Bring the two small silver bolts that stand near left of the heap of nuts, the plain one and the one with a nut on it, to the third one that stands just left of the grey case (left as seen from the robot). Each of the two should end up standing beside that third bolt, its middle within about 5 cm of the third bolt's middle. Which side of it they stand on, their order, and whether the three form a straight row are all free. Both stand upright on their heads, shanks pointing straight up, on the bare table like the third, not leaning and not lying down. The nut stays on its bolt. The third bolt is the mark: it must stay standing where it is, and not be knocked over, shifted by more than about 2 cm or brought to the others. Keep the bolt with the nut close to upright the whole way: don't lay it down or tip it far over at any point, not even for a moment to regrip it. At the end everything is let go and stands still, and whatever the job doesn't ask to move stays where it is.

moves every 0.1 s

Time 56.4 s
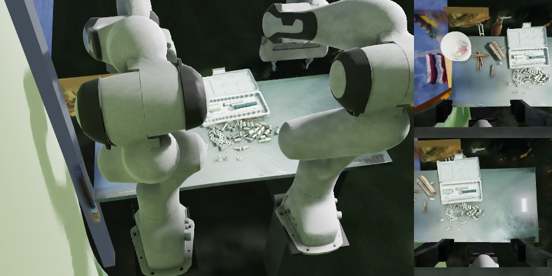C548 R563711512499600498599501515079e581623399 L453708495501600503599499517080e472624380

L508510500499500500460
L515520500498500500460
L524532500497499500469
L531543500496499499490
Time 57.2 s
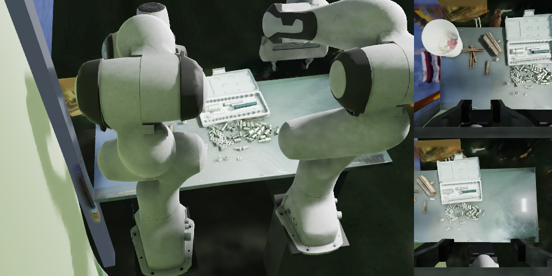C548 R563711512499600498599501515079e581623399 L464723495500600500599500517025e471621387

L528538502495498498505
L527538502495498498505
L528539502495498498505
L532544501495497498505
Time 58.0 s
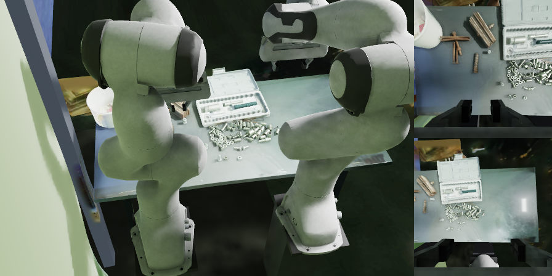C548 R563711512499600498599501515079e581623399 L478742495501600493598500518025e471617406

L528537500495497498505
L529539501495497498505
L530541503494497498505
L533544503494497498505
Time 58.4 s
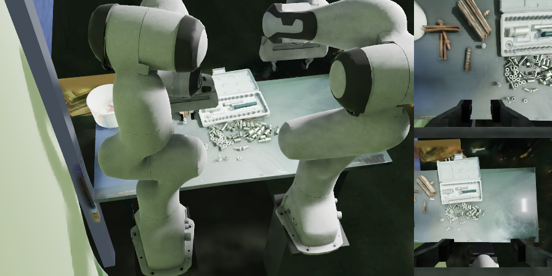C548 R563711512499600498599501515079e581623399 L484751495502600490598500519025e471617418

L528537503495498498505
L529540503494498498505
L527540503495497498505
L527539502495497498505
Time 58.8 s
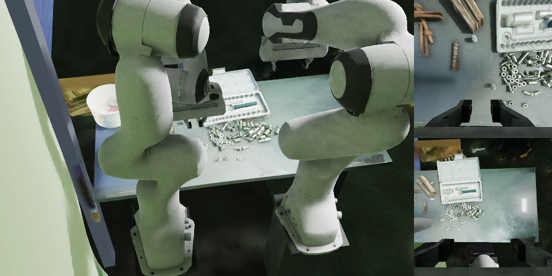C548 R563711512499600498599501515079e581623399 L490760495503599487598500519025e472619431

L525537502495498499505
L522533501495498499505
L519528502496498499505
L515524502496498499505
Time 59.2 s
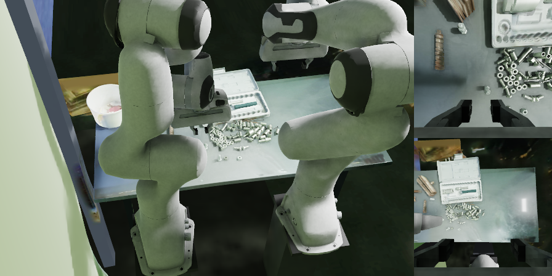C548 R563711512499600498599501515079e581623399 L495768495504599484598499520025e473622441

L513521501497499500505
L512518501497499500505
L510515501498499500505
L510515500498499500505
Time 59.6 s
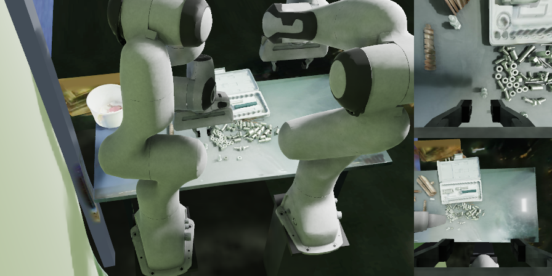C548 R563711512499600498599501515079e581623399 L497771495504598482598499521025e474624445

L510515500497499500505
L510516500497499500505
L509515500497499500505
L508513500498499500505
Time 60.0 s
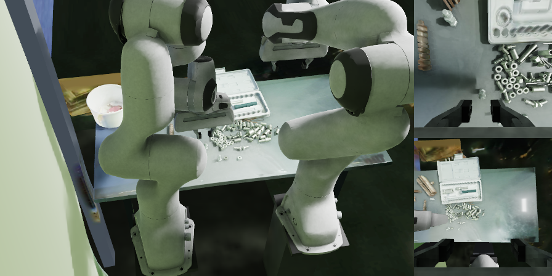C548 R563711512499600498599501515079e581623399 L498772496505598481598499521025e474625447

L507511500498499500505
L507509500499499500505
L506508500499499501505
L506508500499499501505
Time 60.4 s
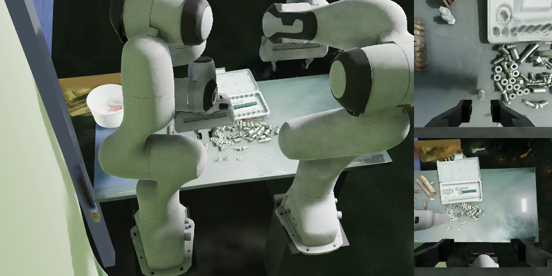C548 R563711512499600498599501515079e581623399 L498773496505598480598499522026e474626449

L505507500499500501505
L503506500499500500505
L501504501500500500505
L499502501500500500505
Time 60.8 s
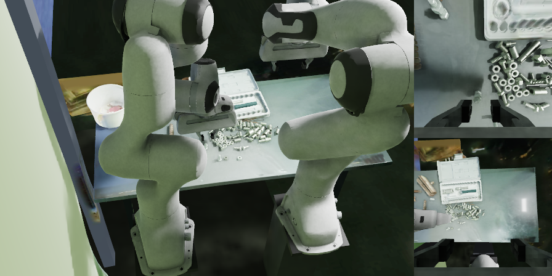C548 R563711512499600498599501515079e581623399 L500775495505598479598500522026e475627451

L498499500500500500505
L498498500500500500505
L498497500500500500505
L498497500500500500505
L498497500500500500505
L498497500500500500505
L498497500500500500505
L498497500500500500505
L497503497500500500505
L496509495500500500505
L496513493500501500505
L496517492500501500505
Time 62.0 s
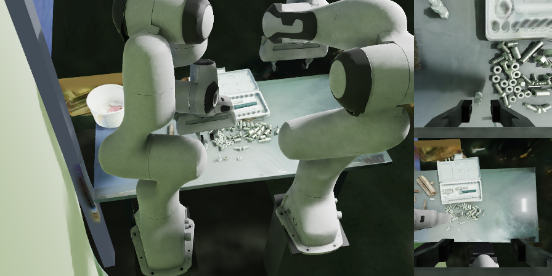C548 R563711512499600498599501515079e581623399 L499776495505598479597500522026e475627452

L496519492500501500505
L497519493500500500505
L498517495500500500505
L499514496500500500505
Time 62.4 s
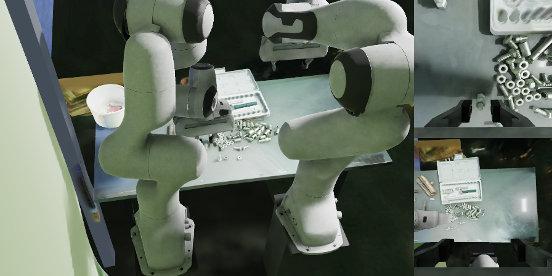C548 R563711512499600498599501515079e581623399 L498779494505598479597500522026e475629454

L500511496500501500505
L501509497500501500505
L501508498501501500495
L501507498501500500495
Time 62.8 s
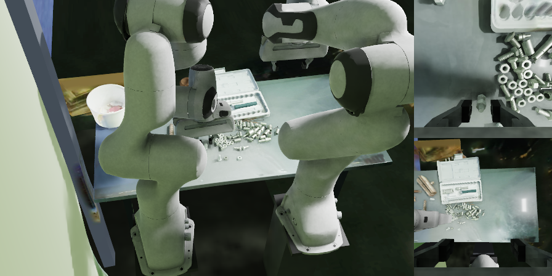C548 R563711512499600498599501515079e581623399 L498780494505598479598500522021e475629455

L501508498500500500495
L500507497500500500494
L500506497500500500495
L501503499500501500495
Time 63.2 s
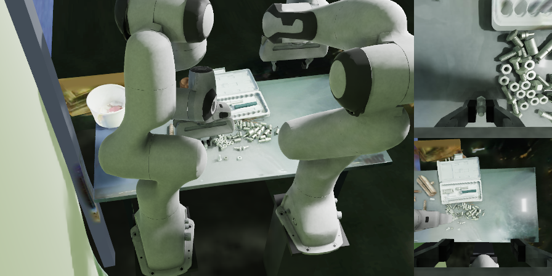C548 R563711512499600498599501515079e581623399 L498781494505598480597500522012e475630457

L501495498500500501495
L501488499500500500495
L496478508500497500495
L492469516500494500507
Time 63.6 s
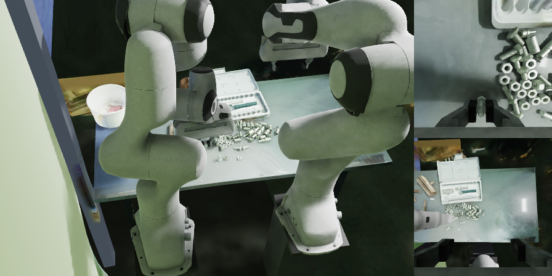C548 R563711512499600498599501515079e581623399 L498781494505598479597500522011e475630457

L485468529500492500500
L479470539500490500500
L476475545500489500500
L482481533499492499500
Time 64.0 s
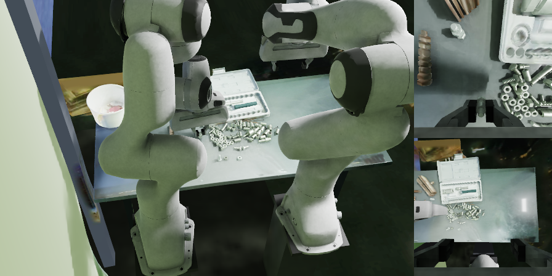C548 R563711512499600498599501515079e581623399 L492776504505598481595501530011e473629455

L485487531499493499500
L487492528499494499500
L488495528499494499500
L488498527498494499500
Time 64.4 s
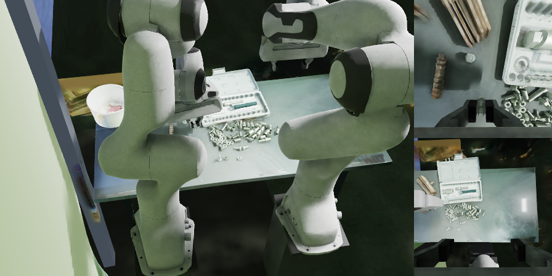C548 R563711512499600498599501515079e581623399 L488775511506598482594500535011e471629456

L492499521498496499500
L494502517498497499500
L496504514498498499500
L497504512
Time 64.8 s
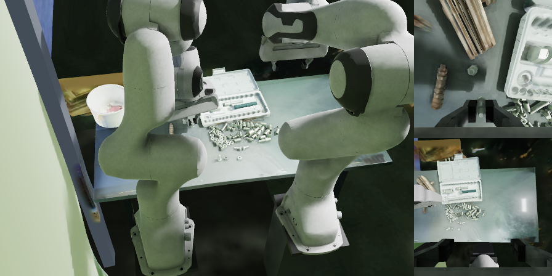C548 R563711512499600498599501515079e581623399 L486776515507598482593501537011e471631459

L497504512
L497502512
L497503511
L498503509
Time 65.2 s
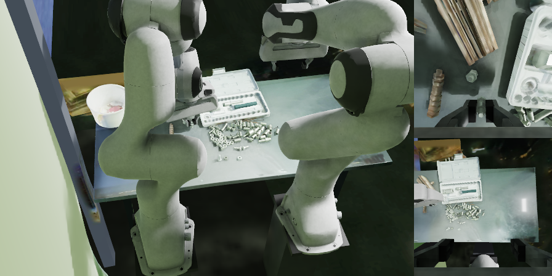C548 R563711512499600498599501515079e581623399 L485779516507598481593501538011e470633462

L498503508
L499500508
L499498508
L499496508
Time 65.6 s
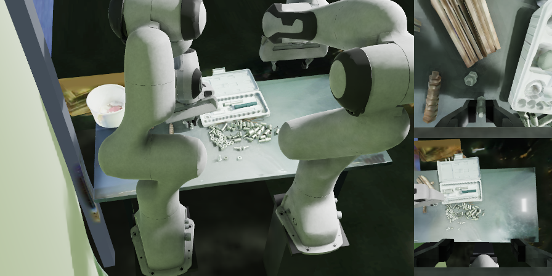C548 R563711512499600498599501515079e581623399 L485780516507598480593501538011e470634463

L499495507
L499495507
L499495506
L500496503
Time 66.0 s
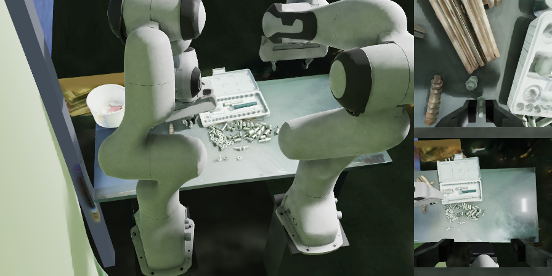C548 R563711512499600498599501515079e581623399 L485780518507598481592501538011e470634463

L501497500
L502498498
L502498498
L501498499
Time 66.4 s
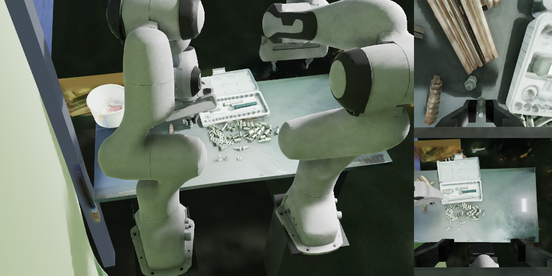C548 R563711512499600498599501515079e581623399 L485780518508598481592500539011e469634463

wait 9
L500501499
L500503499
L500504499
L500506499
L500507499
L500508499
L500508499
L500508499
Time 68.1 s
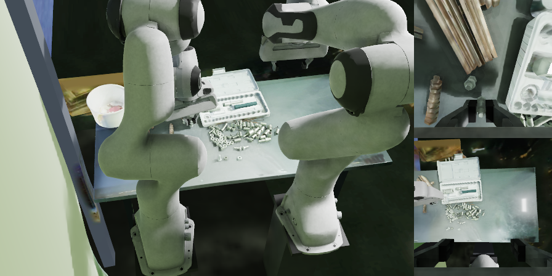C548 R563711512499600498599501515079e581623399 L485780518508598480593500538011e469634463

L500508499500499500519
L500508499500499500519
L500508499500499500515
L500507500
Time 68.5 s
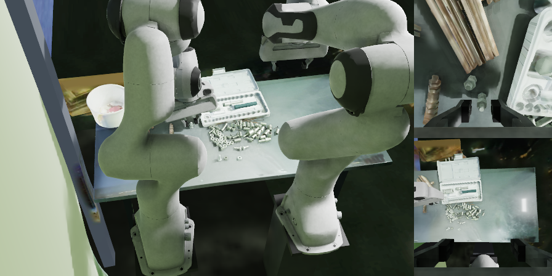C548 R563711512499600498599501515079e581623399 L485781518508598480592500538026e469635464

L500505501
L500503502
L500498502
L500495501
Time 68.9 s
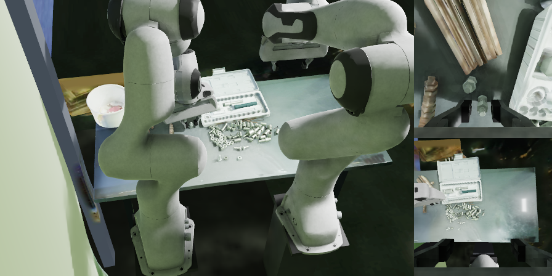C548 R563711512499600498599501515079e581623399 L485782518508598480592500538026e469636465

L500491500
L500488500
L500484498
L500479497
L500473494500502500500
L501468490500505500500
L507467480500510500500
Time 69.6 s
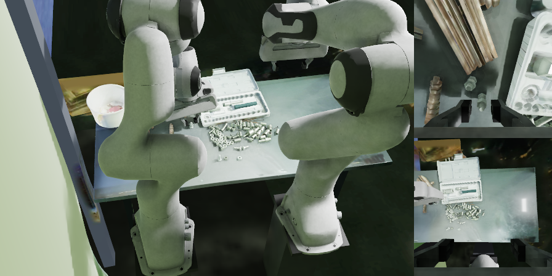C548 R563711512499600498599501515079e581623399 L485779518508598481593500537026e469634463

L513468471500514500500
L520473462500518500500
L524478457500521501500
L525483455500524501500
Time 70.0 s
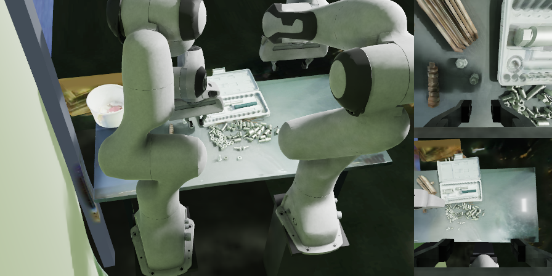C548 R563711512499600498599501515079e581623399 L491775511506598479598499521026e471630457

L526487455500526501500
L525489456501527501500
L525490458502528501500
L524490458502528501500
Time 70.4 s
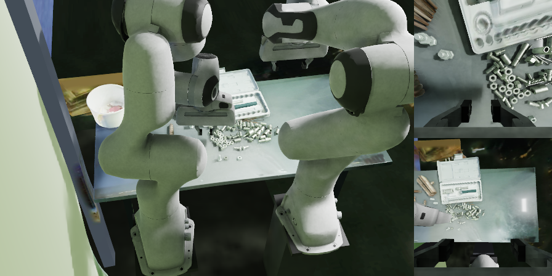C548 R563711512499600498599501515079e581623399 L499775500500597477600498495026e474628453

L523490460502528501500
L515489469502521501500
L511490473502521501500
L508490476502521502500
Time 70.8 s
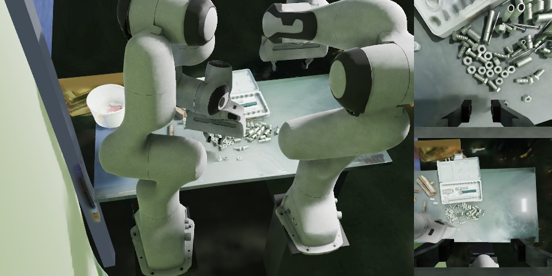C548 R563711512499600498599501515079e581623399 L506775491496597478596498473026e477627451

L506491480502518502500
L506491481502519501500
L505492482502520501500
L503491484503518501500
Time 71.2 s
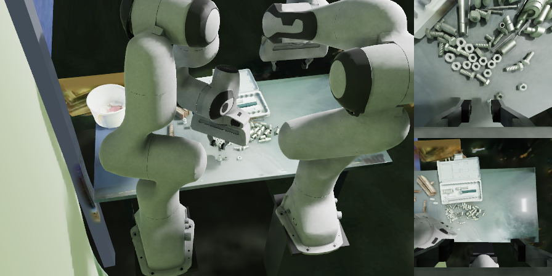C548 R563711512499600498599501515079e581623399 L509776487492597479590498457026e479627450

L502491486503518501500
L502491487502519501500
L501491488502517501500
L501491489502517501500
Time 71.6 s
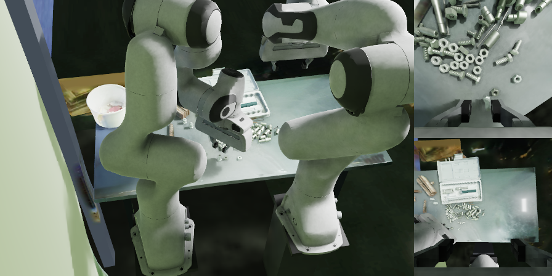C548 R563711512499600498599501515079e581623399 L510776485489598481582498442026e480627450

L500491489502518501500
L500491490502518501500
L500491490502518501500
L499491492502513501500
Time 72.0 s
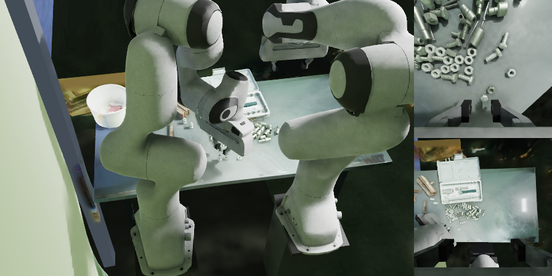C548 R563711512499600498599501515079e581623399 L511777484487598483572498430026e480627450

L498491493503508501500
L497491494503505501500
L496491495502503501500
L496491495502502502500
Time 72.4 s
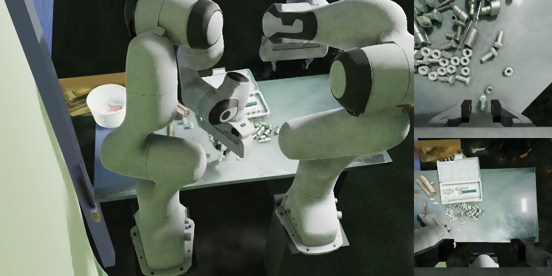C548 R563711512499600498599501515079e581623399 L512777483486598484569498428026e480627450

L496490495502502502500
L496491496502502502500
L496492497
L497494498
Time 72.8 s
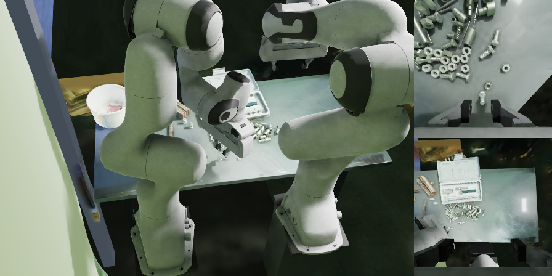C548 R563711512499600498599501515079e581623399 L511775482485598486567499426026e480626447

L497497499
hold
L500502501
L501503501
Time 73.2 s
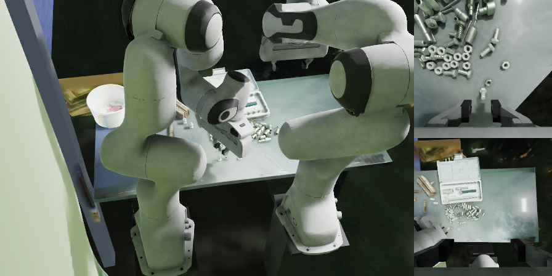C548 R563711512499600498599501515079e581623399 L510774482484598486567500426026e480625445

L501503501
L501503502
L502503501
L502503501
L502503501
L502503501
L502509500
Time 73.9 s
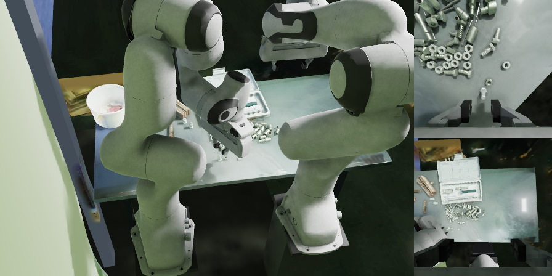C548 R563711512499600498599501515079e581623399 L510774482484598486568501426026e480625445

L502515499
L502519498
L503521498
L503520498
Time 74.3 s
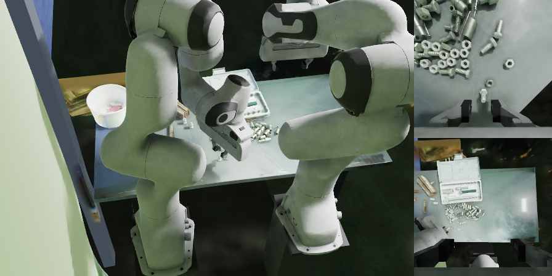C548 R563711512499600498599501515079e581623399 L509776481483598486567502426026e481626448

L503518499
L504513500
L504510501
L504507501
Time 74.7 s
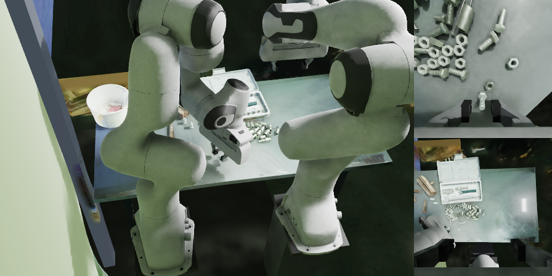C548 R563711512499600498599501515079e581623399 L509780480483597485568501426026e482628452

L504506501
L504505501500500498495
L504504501500500498495
L504504502500500498495
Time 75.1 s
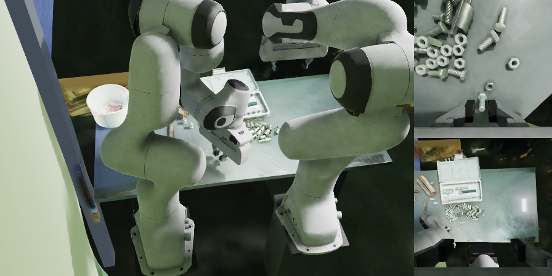C548 R563711512499600498599501515079e581623399 L509781480483597485568501426018e482629452

L504504502500500498494
L503504501500500498495
L502503501500500498495
L501496500500500499495
